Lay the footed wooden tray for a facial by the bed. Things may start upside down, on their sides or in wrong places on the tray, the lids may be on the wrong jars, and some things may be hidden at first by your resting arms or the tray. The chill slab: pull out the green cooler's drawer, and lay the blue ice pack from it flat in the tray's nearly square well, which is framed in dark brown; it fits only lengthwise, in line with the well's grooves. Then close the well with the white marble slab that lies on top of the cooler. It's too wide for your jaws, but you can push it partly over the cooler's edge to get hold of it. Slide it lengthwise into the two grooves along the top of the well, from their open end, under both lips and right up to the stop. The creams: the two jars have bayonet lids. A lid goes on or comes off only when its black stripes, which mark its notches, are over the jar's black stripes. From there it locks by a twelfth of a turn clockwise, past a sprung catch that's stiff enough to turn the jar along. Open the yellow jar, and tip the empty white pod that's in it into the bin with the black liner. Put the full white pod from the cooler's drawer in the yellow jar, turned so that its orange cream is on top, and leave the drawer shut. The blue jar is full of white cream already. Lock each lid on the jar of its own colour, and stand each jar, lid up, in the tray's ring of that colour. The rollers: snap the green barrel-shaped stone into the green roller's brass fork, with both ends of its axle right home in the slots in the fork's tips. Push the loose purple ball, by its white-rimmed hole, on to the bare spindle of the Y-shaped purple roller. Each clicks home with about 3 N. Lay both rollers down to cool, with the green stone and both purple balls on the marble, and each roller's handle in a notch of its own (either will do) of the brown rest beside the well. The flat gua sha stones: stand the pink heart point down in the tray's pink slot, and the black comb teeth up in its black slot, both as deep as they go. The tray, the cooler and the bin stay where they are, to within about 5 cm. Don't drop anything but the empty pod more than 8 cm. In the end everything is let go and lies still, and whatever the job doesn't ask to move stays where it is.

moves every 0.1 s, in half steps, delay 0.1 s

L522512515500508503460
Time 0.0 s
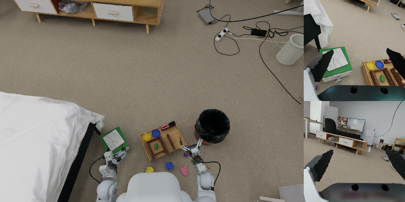C560 R553775353469480593594481527101e566779194 L440786336499541591596474513101e431770180

L543526529500518506460
L553534538500524506460e414518554
L553536538498524507464e406516564
L555536539498524507476
L537524526498514504487
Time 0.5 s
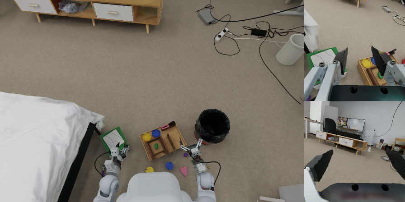C560 R553775353469480593594481527101e566779194 L451792343512542590598479497044e418773189

L534524526500514506500e452508549
L547530533500520506500e439508564
L555538539498524507500
L537524526498514504500
L534522526500514506500
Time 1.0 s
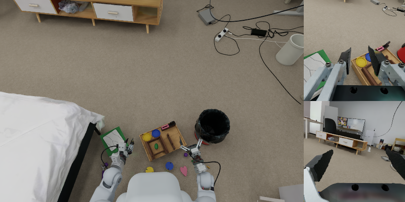C560 R553775353469480593594481527101e566779194 L461798350523543587597483483036e409777202

L545530532500520506500e453502570
L552536539498524507500e448500585
L533526527500514506500
L536524527501514504500
L547532530500520506500e475500571
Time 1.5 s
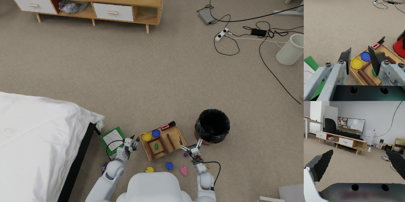C560 R553775353469480593594481527101e566779194 L472805358535545582594487468036e401778218

L550534541500522508500e472498588
L533522527500514506500
L534524526498516504500
L545532532498520507500
L549536542500522508500
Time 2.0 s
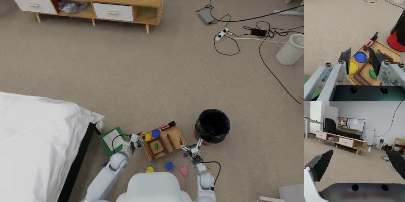C560 R553775353469480593594481527101e566779194 L483811365546547575588491453036e398779233

L534524526500514506500e489490562
L530524527500514506500e489486565
L544530533500520506500
L550536543500522508500
L531524528500514506500
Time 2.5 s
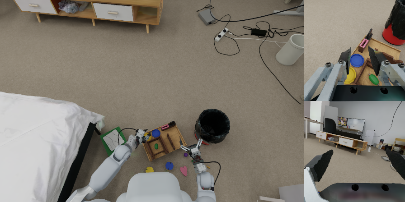C560 R553775353469480593594481527101e566779194 L493817372555549568580494440036e398778249

L530524527500514506500
L542532532500520506500e514488571
L553534541498522507500e521484586
L530526530500512506500
L531524528500514506500
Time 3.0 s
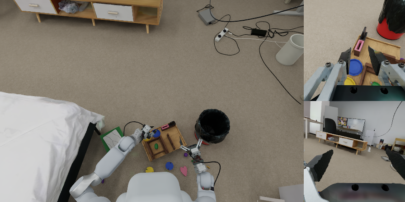C560 R553775353469480593594481527101e566779194 L505825380563552557568497427036e403776267

L541534530498520507500
L550532543501522507500
L528524531500512506500
L527528530498512507500
L535532530498518507500
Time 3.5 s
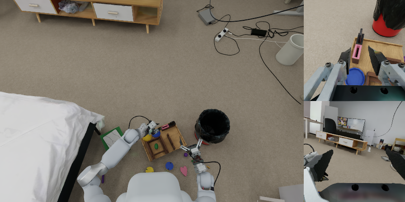C560 R553775353469480593594481527101e566779194 L515830387568555548558500418036e410775279

L538526533500518506500
L524526529500512506500
L512520519500506506500
L513516515500506503500
L513512515500508503500
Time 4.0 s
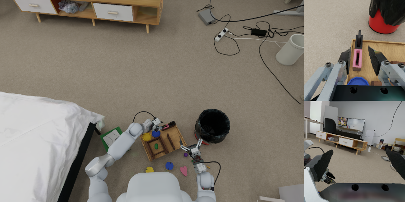C560 R553775353469480593594481527101e566779194 L523836393572558538546501411036e420771291

L512512513500506503500
L509510513500504503500
L508512509500504503500e513484523
L508508509500506503500e512484522
L508508509501506504500
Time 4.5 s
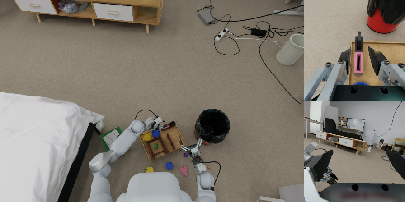C560 R553775353469480593594481527101e566779194 L527839395573559535542501409036e424769296

L508506509
L504506504
L500504503
hold
hold
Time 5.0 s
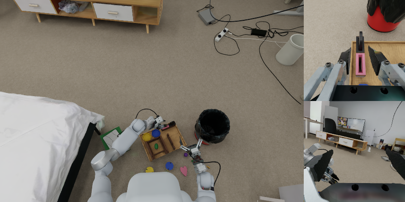C560 R553775353469480593594481527101e566779194 L528840396573560534540502408036e428767298

hold
L518512502500502500486
L532522506501502499486
L532526506500502500490
L517524506
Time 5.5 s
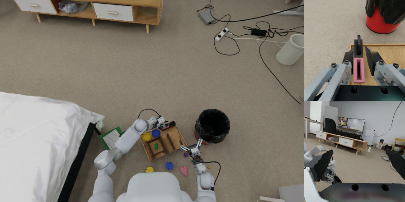C560 R553775353469480593594481527101e566779194 L533842397574559533539503408024e432767300

L511516509
L512514508
L511512506
L508512506
L507512507
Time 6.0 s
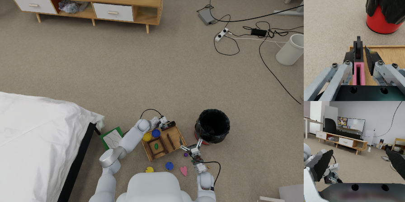C560 R553775353469480593594481527101e566779194 L536846398574559533539503408022e439767302

L508510506e515488513
L508510506e514488512
L501508504
hold
hold
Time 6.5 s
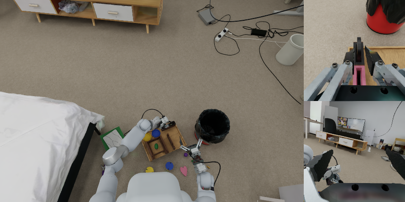C560 R553775353469480593594481527101e566779194 L539848399573560533539503408022e442765304

hold
R500500500500500500469 L499500501500500500478
R500500500500500500469 L499500501500500500478
R500500500500500500477 L500500500500500500487
R500500500500500500493 L500500500500500500494
